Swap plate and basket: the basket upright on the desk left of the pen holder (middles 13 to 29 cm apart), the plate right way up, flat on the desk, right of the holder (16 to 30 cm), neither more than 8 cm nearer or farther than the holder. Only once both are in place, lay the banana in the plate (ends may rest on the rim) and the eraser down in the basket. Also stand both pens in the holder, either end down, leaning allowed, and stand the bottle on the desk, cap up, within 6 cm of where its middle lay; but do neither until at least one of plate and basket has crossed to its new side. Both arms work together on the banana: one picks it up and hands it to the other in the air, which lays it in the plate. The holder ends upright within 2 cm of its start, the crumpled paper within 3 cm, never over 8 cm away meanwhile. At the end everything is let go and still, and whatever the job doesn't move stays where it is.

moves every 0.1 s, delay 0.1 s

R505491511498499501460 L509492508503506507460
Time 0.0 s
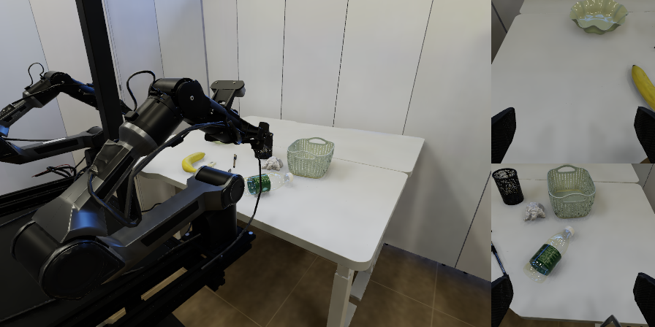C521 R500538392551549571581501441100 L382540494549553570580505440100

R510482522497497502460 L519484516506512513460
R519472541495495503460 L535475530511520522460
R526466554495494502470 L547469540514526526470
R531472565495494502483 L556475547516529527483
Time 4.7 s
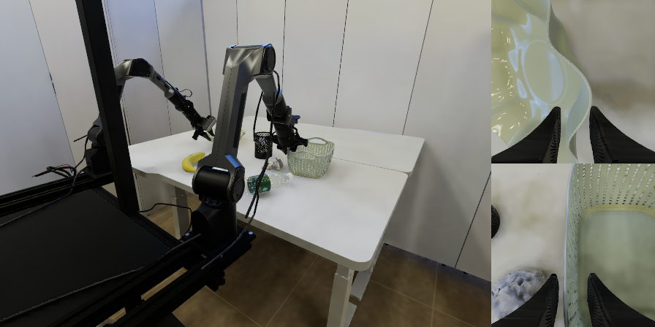C521 R542576482531574560589500454005 L457582565546576547448565445007

L496502501499499501494
L495503500499500502494
L495503500499500501494
R501487500 L494491499
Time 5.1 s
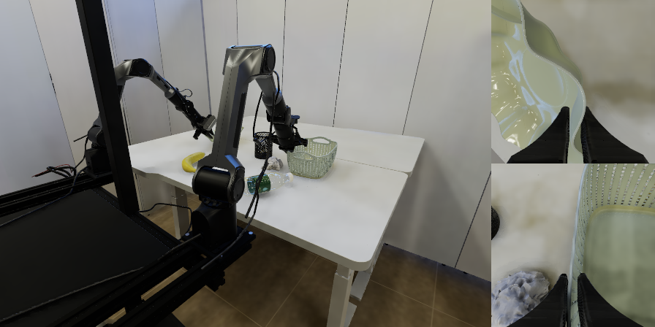C521 R542576482531574560589501453005 L457581565546575547448566446007

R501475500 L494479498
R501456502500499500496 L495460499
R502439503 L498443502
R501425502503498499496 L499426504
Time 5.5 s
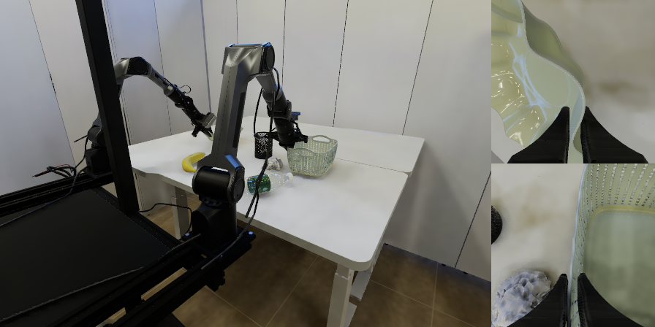C521 R542571482530576558588501453005 L456577564545578545446563444007

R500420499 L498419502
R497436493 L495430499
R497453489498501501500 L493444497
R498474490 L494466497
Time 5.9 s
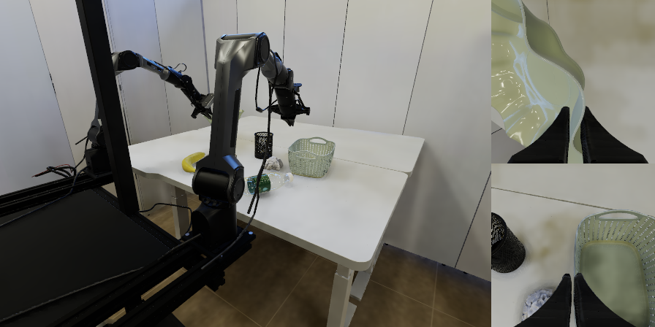C521 R542547485530572562590501455000 L457555565546577545447564445007

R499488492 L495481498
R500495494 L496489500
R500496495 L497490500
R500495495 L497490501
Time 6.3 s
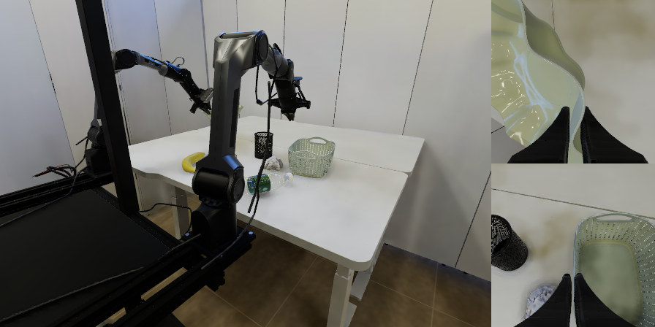C521 R542544484530574561589501455000 L456551565545577545447563444007

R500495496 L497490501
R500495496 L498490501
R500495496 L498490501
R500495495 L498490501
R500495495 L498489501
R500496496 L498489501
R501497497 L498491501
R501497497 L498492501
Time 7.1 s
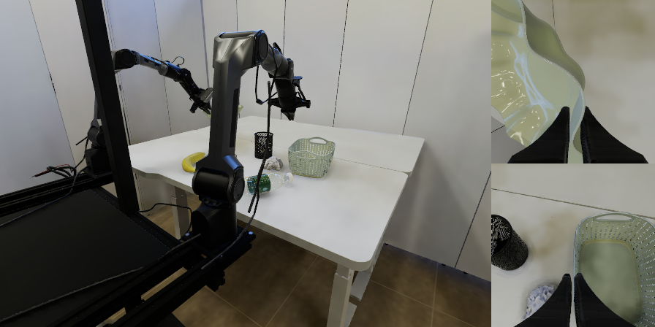C521 R542543483530574561589501455000 L456550565545577545447563444007

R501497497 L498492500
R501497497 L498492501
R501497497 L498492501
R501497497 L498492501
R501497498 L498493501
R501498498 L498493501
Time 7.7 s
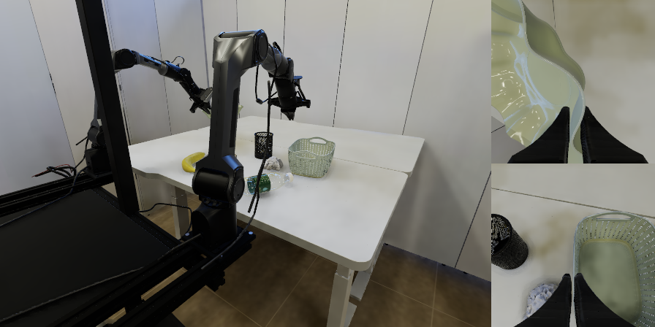C521 R542543483530574560589501455000 L456550565545577545447564444007

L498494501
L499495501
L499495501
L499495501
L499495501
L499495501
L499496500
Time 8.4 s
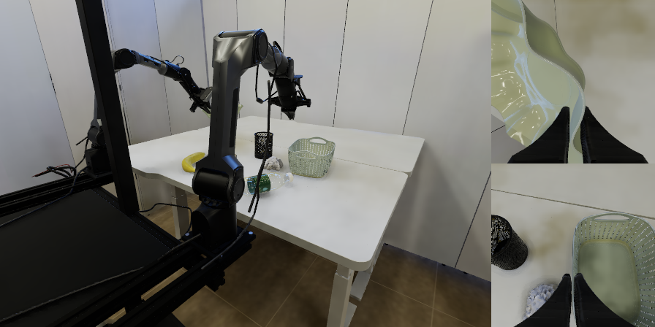C521 R542542483530574560589501455000 L456549565545577546447564444007

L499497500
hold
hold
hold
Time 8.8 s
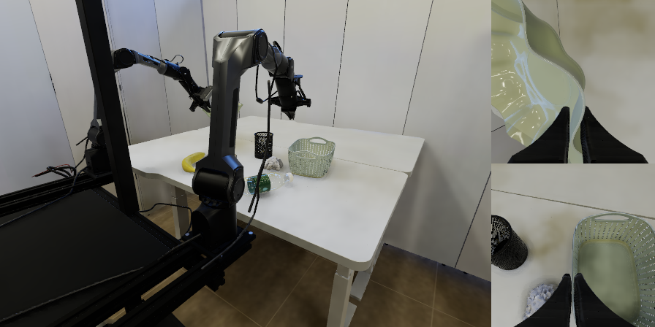C521 R542542483530574560589501455000 L455548565545576546447565445007

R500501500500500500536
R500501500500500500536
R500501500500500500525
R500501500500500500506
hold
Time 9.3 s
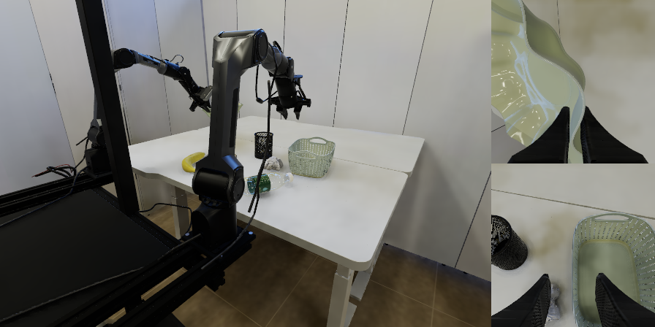C521 R542542483530574560589501455035 L455548565545576546447565445007

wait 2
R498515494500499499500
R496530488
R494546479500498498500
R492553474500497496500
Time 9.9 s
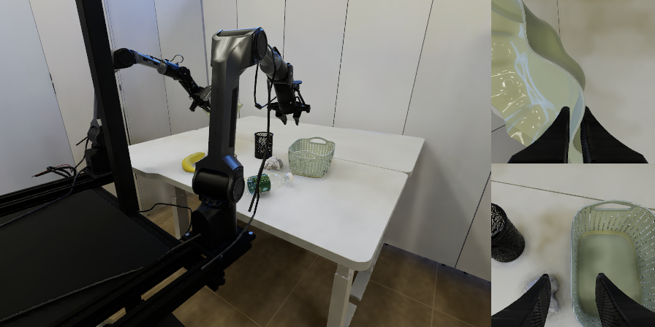C521 R540551478530575559589500455035 L455548565545576546447565445007

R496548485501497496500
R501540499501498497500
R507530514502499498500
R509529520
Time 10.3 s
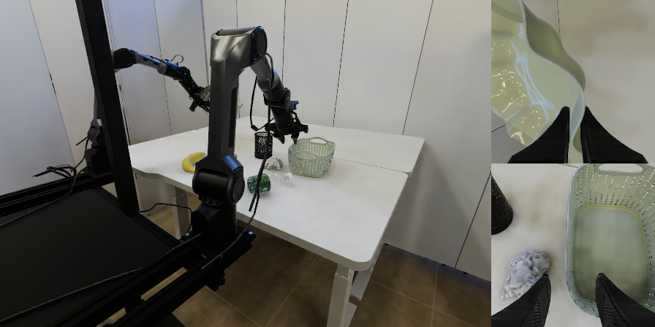C521 R539565474531574560590497457035 L455548565545576546447565445007

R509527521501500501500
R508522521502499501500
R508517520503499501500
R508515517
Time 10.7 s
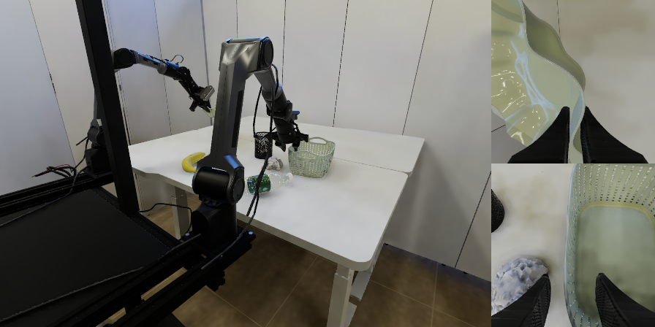C521 R541573479529574560591498458035 L455548565545576546447565445007

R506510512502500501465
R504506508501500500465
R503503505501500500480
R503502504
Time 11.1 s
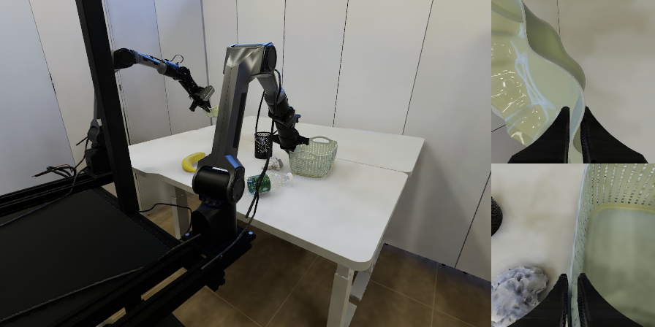C521 R542575481528574561591500458005 L455548565545576546447565445007

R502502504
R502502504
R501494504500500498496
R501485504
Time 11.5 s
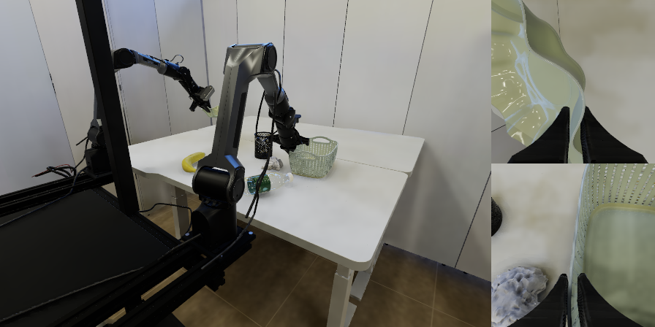C521 R543575481528574561591500458005 L455548565545576546447565445007

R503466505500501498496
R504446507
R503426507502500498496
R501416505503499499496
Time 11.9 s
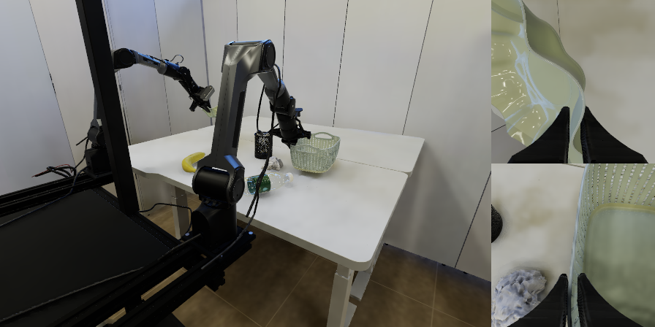C521 R544564481529575559590499456005 L455548565545576546447565445007

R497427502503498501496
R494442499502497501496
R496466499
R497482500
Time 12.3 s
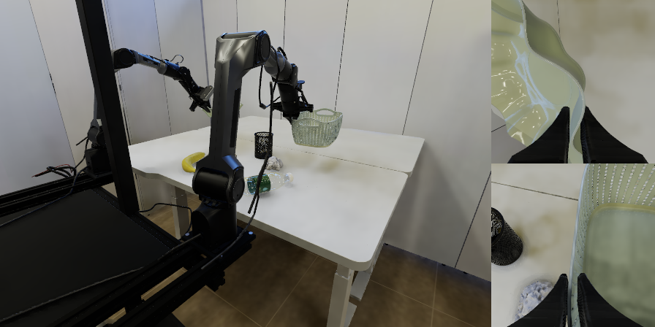C521 R543545481528575560591501458005 L455548565545576546447565445007

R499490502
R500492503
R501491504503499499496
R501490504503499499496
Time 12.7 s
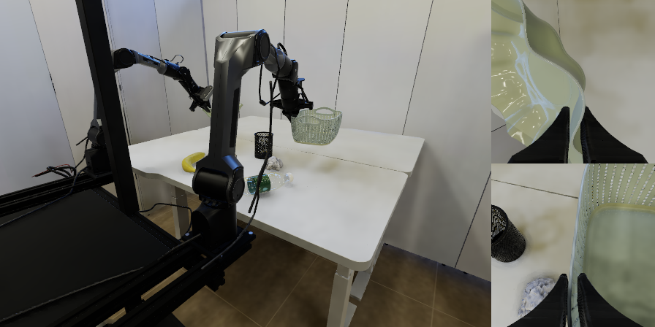C521 R543545481527576560591501458005 L455548565545576546447565445007

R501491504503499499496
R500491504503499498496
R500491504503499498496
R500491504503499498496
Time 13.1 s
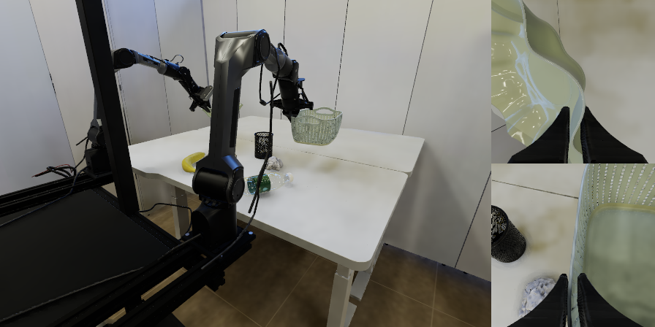C521 R543545481527576560591501458005 L455548565545576546447565445007

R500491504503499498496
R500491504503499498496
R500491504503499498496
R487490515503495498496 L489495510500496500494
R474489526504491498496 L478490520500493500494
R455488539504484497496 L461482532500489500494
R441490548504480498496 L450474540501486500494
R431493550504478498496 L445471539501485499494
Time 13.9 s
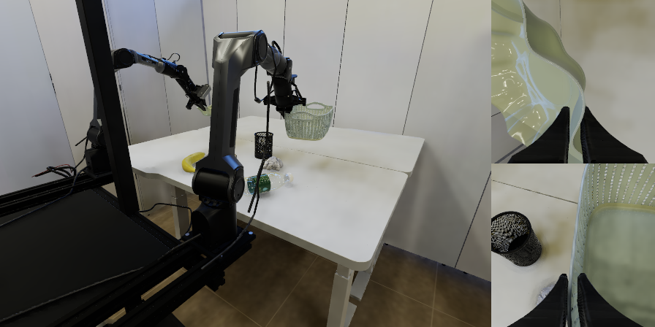C521 R532541490520573566595500470005 L445545573539577550453564439007

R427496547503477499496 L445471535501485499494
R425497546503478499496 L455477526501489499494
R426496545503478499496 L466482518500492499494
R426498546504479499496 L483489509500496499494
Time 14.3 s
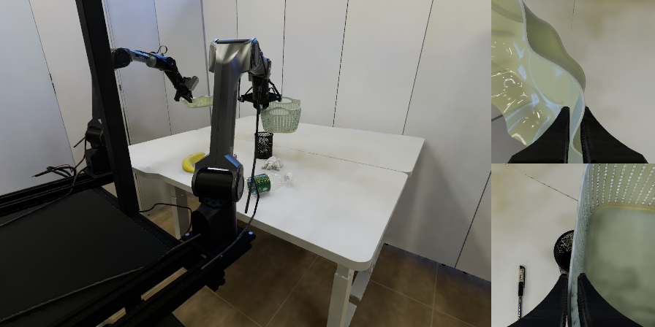C521 R508540505504570571600500494005 L427537584531577556463564433007

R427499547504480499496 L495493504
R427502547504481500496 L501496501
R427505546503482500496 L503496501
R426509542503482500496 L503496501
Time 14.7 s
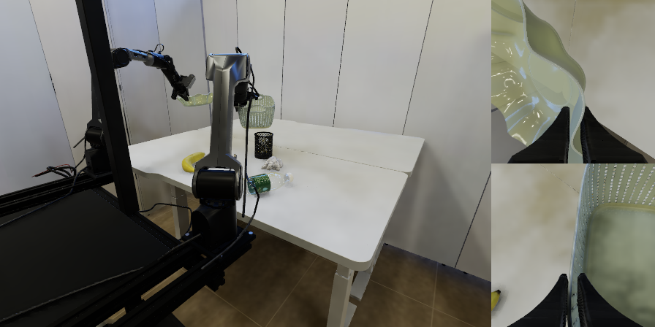C521 R488540518491567574599499512005 L425537584530577557464564432007

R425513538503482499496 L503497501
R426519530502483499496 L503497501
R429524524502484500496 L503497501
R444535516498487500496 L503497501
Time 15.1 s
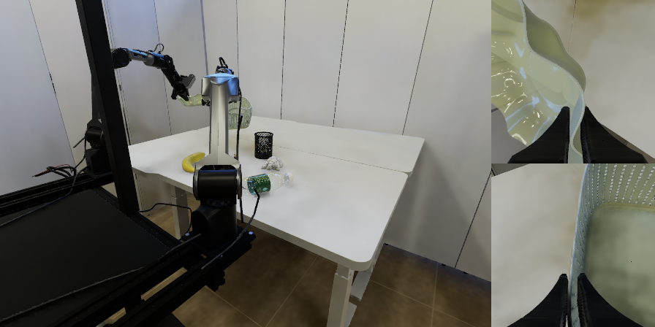C521 R462547532477565572595498532005 L425536584530577557464564432007

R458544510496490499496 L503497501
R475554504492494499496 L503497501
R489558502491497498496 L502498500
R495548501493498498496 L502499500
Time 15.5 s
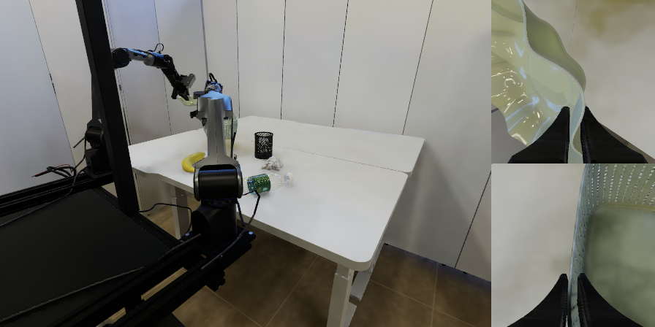C521 R451564533472571565592500540005 L426536585530576557465564432007

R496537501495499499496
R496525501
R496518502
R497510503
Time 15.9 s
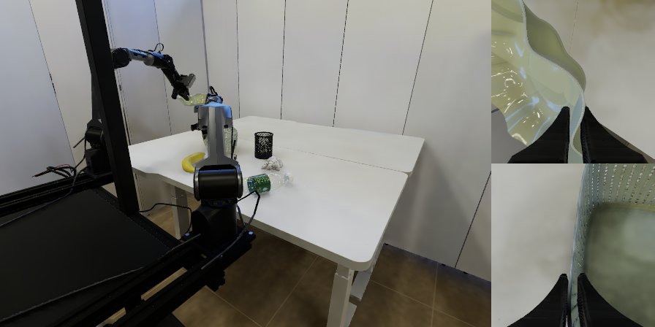C521 R452575533472575560592502540005 L426536585531576557465564432007

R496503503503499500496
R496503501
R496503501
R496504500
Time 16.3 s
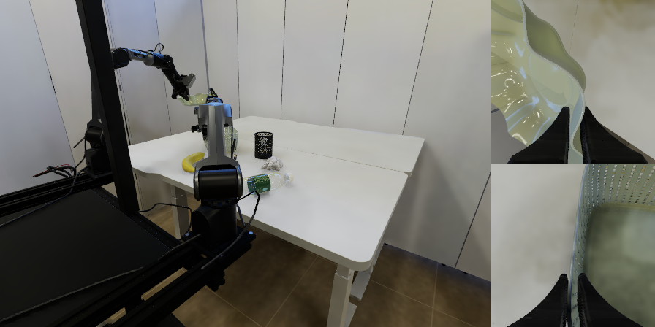C521 R452575533472574562592501540005 L426536585531576557465564432007

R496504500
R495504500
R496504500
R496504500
